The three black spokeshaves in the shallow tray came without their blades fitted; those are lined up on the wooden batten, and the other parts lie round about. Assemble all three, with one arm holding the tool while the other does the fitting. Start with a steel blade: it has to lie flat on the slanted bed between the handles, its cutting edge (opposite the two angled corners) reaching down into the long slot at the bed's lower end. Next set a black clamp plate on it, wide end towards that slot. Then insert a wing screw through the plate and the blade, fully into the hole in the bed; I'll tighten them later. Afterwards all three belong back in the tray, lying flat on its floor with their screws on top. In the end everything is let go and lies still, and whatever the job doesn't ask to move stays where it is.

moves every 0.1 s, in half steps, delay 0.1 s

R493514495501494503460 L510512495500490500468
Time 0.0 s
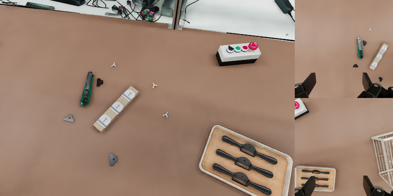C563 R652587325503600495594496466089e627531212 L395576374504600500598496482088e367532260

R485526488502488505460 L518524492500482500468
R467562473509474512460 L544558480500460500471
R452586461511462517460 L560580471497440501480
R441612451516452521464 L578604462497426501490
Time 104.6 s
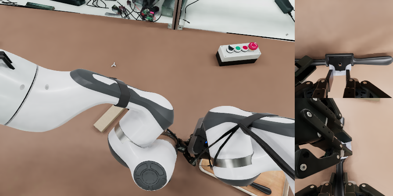C563 R529695299448582525544500590019e584547228 L519690310523583550411497545031e411563282

L496486494
L493472489
L483458500496498501500
L471460515493498502500
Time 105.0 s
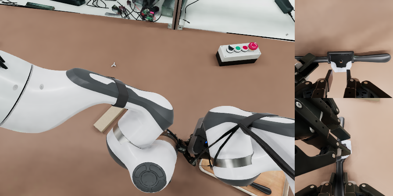C563 R529695299448582525544500590019e584547228 L518685309523583550411497545030e408560282

L449478554487494502500
L437490579482490502500
L426494599478488503500
L428490599476488502500
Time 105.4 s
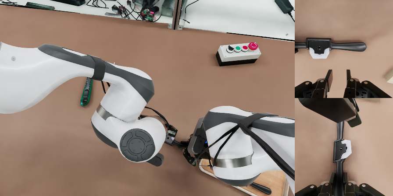C563 R529695299448582525544500590019e584547228 L506682324518589542408501538030e398556285

L426492599478488503500
L427498597478488503500
L429506598478488503500
L430510600477488504500
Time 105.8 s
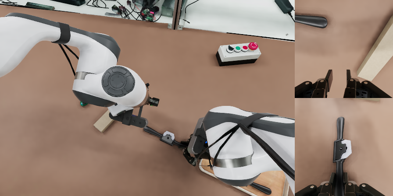C563 R529695299448582525544500590019e584547228 L490681345513595530404505528030e387557293

L429512602478486507500
L434510601479486505500
L434514600479486505500
L429522602477488504500
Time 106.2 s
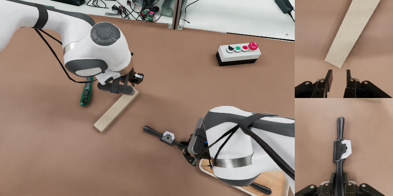C563 R529695299448582525544500590019e584547228 L474684367507598517401504517030e379565302

L431526603478488507500
L434526601478486507500
L447522583483488507500
L459516566487492506500
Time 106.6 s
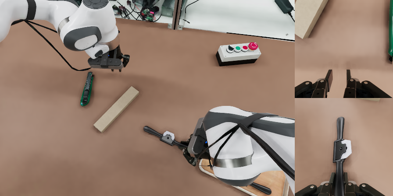C563 R529695299448582525544500590019e584547228 L459689387502600503400501506030e377576309

L481510536494496504500
L495502515
hold
hold
